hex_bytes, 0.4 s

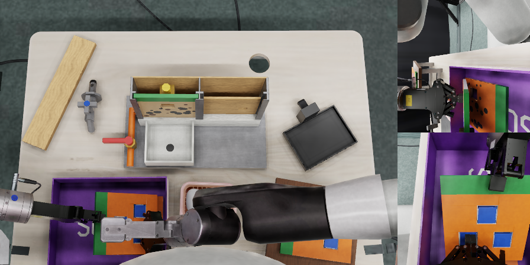R -120 1043 48, -56 83 0, -1 0 100, 0. L -202 1004 78, 86 50 -10, -50 87 -1, 8. Camera 1092, 0 97 25, 100 0 0

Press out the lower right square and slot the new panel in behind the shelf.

7FC80981E800800800FFF7FC7F180580C7FD7FCFFF
